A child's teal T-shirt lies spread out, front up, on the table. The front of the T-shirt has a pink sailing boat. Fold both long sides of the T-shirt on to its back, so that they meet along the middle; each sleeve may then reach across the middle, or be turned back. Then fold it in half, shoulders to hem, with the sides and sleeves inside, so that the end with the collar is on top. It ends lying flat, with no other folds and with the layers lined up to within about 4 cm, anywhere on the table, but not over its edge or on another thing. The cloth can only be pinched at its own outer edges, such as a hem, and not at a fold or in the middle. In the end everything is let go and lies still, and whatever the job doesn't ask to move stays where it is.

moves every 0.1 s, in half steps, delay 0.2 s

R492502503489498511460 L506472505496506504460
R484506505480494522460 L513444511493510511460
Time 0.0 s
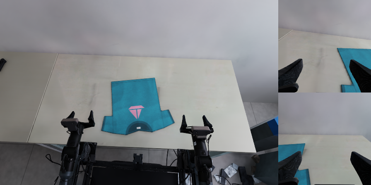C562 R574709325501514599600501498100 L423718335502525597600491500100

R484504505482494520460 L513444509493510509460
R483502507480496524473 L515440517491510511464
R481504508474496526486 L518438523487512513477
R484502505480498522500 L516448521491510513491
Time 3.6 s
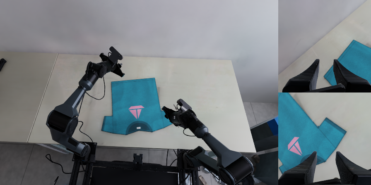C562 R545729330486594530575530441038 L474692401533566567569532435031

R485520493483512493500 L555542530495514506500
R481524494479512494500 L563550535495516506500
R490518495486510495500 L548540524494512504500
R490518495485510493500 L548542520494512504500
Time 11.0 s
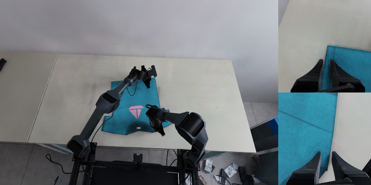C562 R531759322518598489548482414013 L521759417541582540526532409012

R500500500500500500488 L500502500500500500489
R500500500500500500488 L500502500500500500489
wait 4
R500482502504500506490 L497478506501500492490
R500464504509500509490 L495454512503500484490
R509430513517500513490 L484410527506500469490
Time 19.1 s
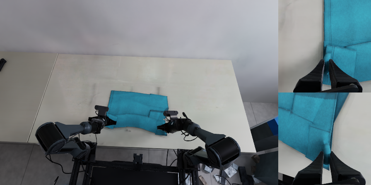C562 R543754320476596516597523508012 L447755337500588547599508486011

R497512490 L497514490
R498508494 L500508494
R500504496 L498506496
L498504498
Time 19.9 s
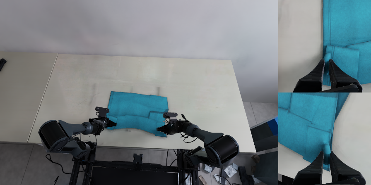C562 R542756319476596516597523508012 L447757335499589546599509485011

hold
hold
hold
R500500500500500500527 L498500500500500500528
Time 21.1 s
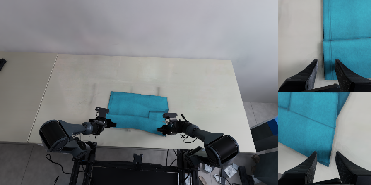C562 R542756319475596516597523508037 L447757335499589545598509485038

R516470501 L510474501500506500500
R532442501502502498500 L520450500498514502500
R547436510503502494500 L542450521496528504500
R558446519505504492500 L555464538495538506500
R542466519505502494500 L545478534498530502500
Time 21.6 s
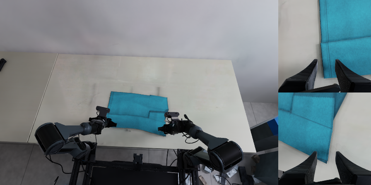C562 R546750319476596516597523507037 L450752336501590544597510476038

R542468523507502493500 L547486538498532502500
R548464526509502493500 L556488546496536502500
R538468523510500495500 L549490538496528500500
R542468523509498493500 L556488542496532500500
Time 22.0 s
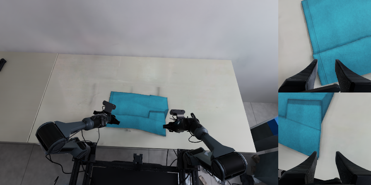C562 R553746322480596519598519503037 L457750342505591541589514457038

R550464526509500493500 L560488547496536502500
R540470523507500493500 L547488540498528500500
R542468523507500493500 L550488542498532500500
R550466524509500491500 L556490548496534502500
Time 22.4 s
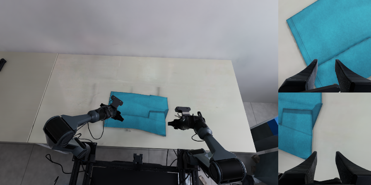C562 R560742325483596523599517502037 L466749348511592537579514440038

R540472521507500493500 L545492538496528502500
R544472522509500493500 L547492540496530502500
R552468524509502491500 L552494544494534504500
R540472521507500493500 L543492535496528502500
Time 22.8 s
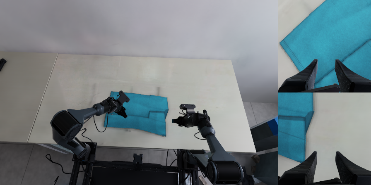C562 R566739328486596526599514501037 L473748355515593533566515427038

R544472522507500493500 L547492538496532502500
R552472524509500491500 L554494546494536502500
R540476519507500493500 L541494537496528502500
R544478520505500494500 L545494538496530502500
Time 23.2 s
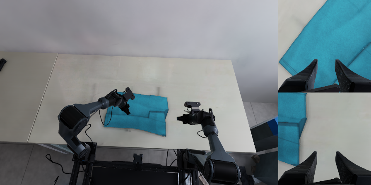C562 R574736331490595530599511500037 L481748361518595526550514414038

R550478522505502494500 L554496544494534502500
R540482519505502494500 L543496535496526502500
R542480521505502494500 L545496536496530502500
R550478524507504493500 L552496544494536502500
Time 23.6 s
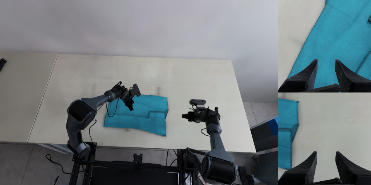C562 R581733334494594533600507498037 L489749368520596520532513406038

R542480521507502493500 L543496535496528500500
R540482521507502493500 L541494533496528500500
R540482523508502495500 L541496531494526502500
R542482525508502495500 L541496533494528502500
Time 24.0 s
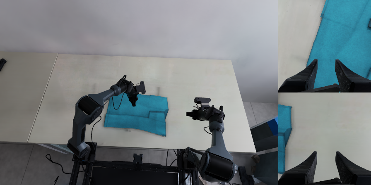C562 R586732336497594535600504497037 L496750374521597515515512402038

R532484519508502495500 L528494522496518500500
R528484518506502496500 L523494516496514500500
R525486516506502496500 L523494516496512498500
R525484516506502496500 L524492518498514498500
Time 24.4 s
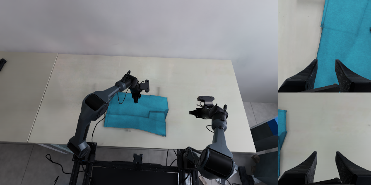C562 R592730339499593537600503495037 L502751379521597510500510400038

R523486514506500496500 L521492514498512498500
R521486514506500496500 L517492513498510498500
R521486514506500498500 L517492513498508498500
R521486514506502498500 L517492511498508498500
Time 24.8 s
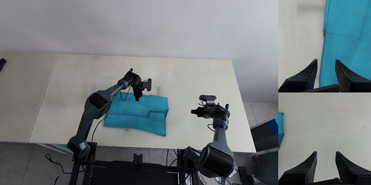C562 R594730340500593538600501495037 L504751381520598508493509401038

R521486514506502498500 L517492511498510498500
R517488513506502498500 L513490507498506498500
R513488509 L508490503
R509490507 L506490502
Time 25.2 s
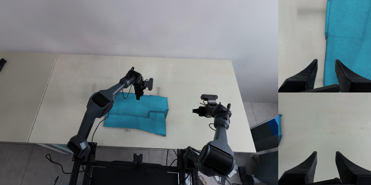C562 R596729341501592539600501494037 L506752383520598506488509401038

R509490507 L506490502
R509490507 L506490502
R509490507 L506490500
R506490505 L504490500
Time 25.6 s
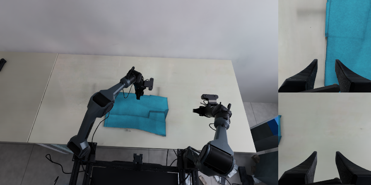C562 R596729341501592540600501494037 L507751383520598506488508401038

R504494504 L502492500
R502496502 L502494502
L500494502
L500496502
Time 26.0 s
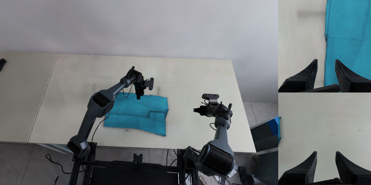C562 R597728342502591541600501494037 L507751383521598505488508401038

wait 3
L508512499500502500500
L514524501500504500500
L520530498
L514530497
L512528495498504500500
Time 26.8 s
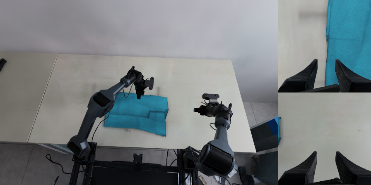C562 R597728342502591541600501494037 L508752384521598505488507401038

L512526497
L512526499502506500500
L510528501
L510528501
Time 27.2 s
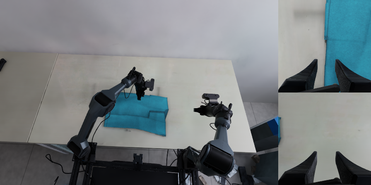C562 R597728342502591541600500494037 L508755383520598503487506401038

L510528499
L508526497
L506522496
L505518494
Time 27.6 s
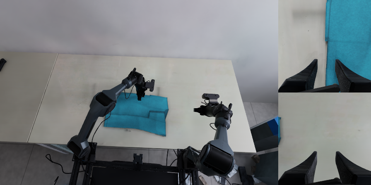C562 R597728342502591541600500494037 L509758384521598504486507401038

L503516494
L503516494
L503516494
L502514494
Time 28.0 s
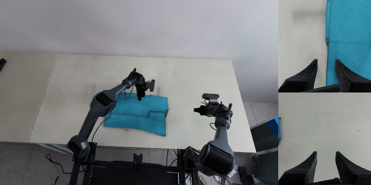C562 R597728342502591541600500494037 L509758384521598504486508401038

L502510496
L500504498
hold
hold
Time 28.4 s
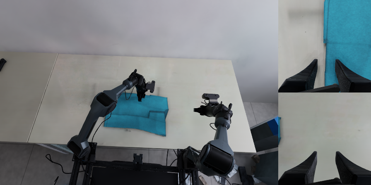C562 R597728342502591541600500494037 L509760383521598504485507401038

hold
hold
L500498502500502500462
L500498502500502500462
L500498502500500500477
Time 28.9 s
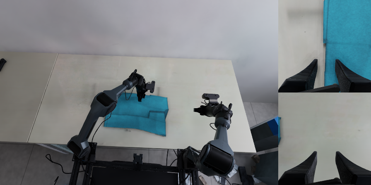C562 R597728342502591541600500494037 L509760383521598504485507401017

L500498502498500500490
L500498502498500500490
L500498500500500500490
hold
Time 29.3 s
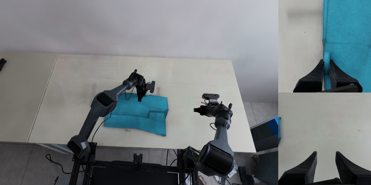C562 R597728342502591541600501494037 L510760383521598504484507402011

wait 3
L497472490502500500490
L496446480504502500490
L493412462512504497490
L492390447516506497490
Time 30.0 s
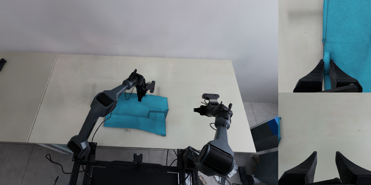C562 R597728342502591541600501494037 L509757382521598504484508402011

L489382437516506499490
L491380435514504497490
L486394423516500497490
L480406409518498499490
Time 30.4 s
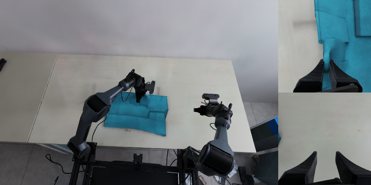C562 R597728342502591541600501494037 L508738372523597510481515403011

L480446405514498499490
L485478415512498497490
L488500423510498497490
L494502452508498497490
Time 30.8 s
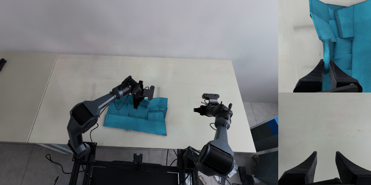C562 R597728342502591541600501494037 L504726355524596516480521404011

L497518460512500497490
L497534458516500495490
L494548450520500494490
L497534468516498495490
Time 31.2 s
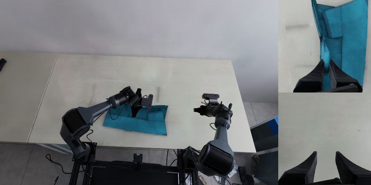C562 R597728342502591541600501494037 L502731344523595521480525405011

L503538488521498492490
L506542500527500490490
L508548499529502490490
L510538499523502490490
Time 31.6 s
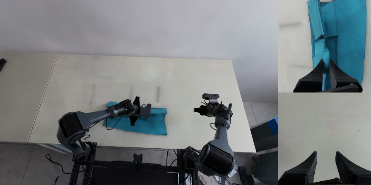C562 R597728342502591541600501494037 L500739341525592531482536409011

L513530507521502492490
L511528511517502493490
L511528511516502495490
L511524507514502495490
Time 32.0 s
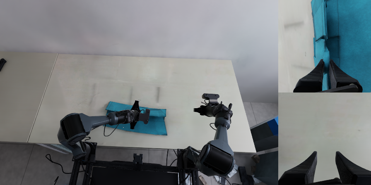C562 R597728342502591541600501494037 L501744342527586542483548414011

L510522505512502495490
L508520505510502495490
L508522503508504495490
L508522501508504497490
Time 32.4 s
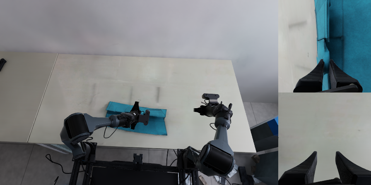C562 R597728342502591541600501494037 L501746344529583548484554417011

L506516498
L506512496
L504510496
L503510494
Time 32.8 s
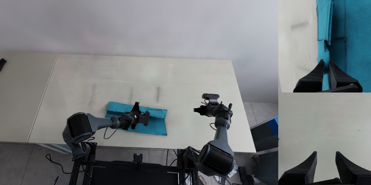C562 R597728342502591541600501494037 L502748345530580551485557419011

L503510494
L502508494
L502508494
L502504496
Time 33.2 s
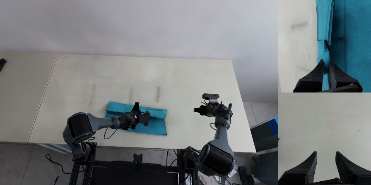C562 R597728342502591541600501494037 L502749344530581551484557419011

hold
hold
hold
hold
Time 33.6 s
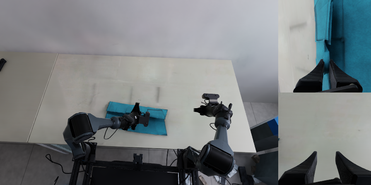C562 R597728342502591541600501494037 L502749344531581550484557419011

hold
hold
hold
hold
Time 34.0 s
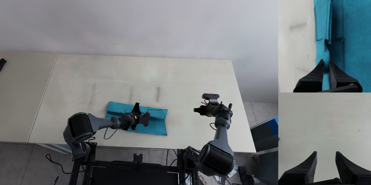C562 R597728342502591541600501494037 L502749344531581550483557419011

hold
L500500500500500500528
L500500500500500500528
L500500500500500500520
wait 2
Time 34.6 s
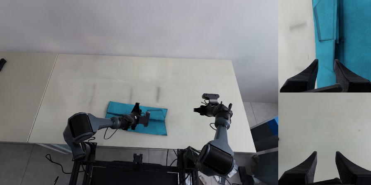C562 R597728342502591541600501494037 L502749344531581550483557419038

hold
hold
hold
hold
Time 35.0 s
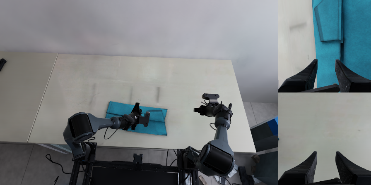C562 R597728342502591541600501494037 L502749344531581550483557419038

L497476488498494498500
L494454476496488494500
L510454475493474489500
L521466486491462485500
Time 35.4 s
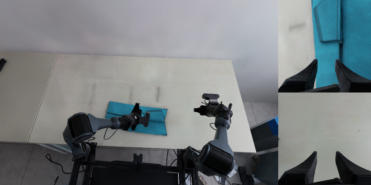C562 R597728342502591541600501494037 L502747341531581549485555418038

L532478493489454483500
L534486495486452481500
L532492495487450483500
L532494495487450483500
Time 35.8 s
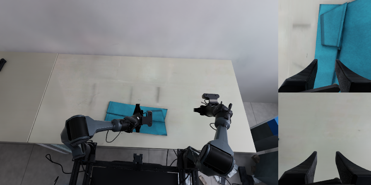C562 R597728342502591541600501494037 L507743339528582550507551414038

L532494495487450483500
L534494493486450481500
L534494493486450481500
L534496493486452481500
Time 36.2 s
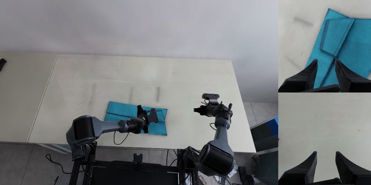C562 R597728342502591541600501494037 L513743337522584550534542416038

L532496493487452483500
L531498491485452483500
L531498491485452483500
L531498491486452481500
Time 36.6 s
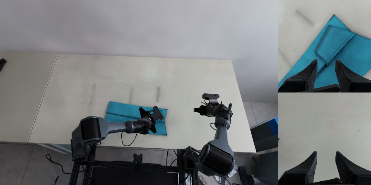C562 R597728342502591541600501494037 L519743336518586549558531424038

L533500491487452483500
L533502491487450483500
L533502491487452483500
L531502489487452483500
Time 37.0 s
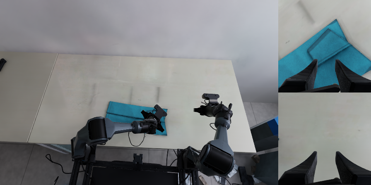C562 R597728342502591541600501494037 L525745334514588546578519440038

L531502489487452483500
L533504489484452481500
L533504491484452481500
L533506489487452483500
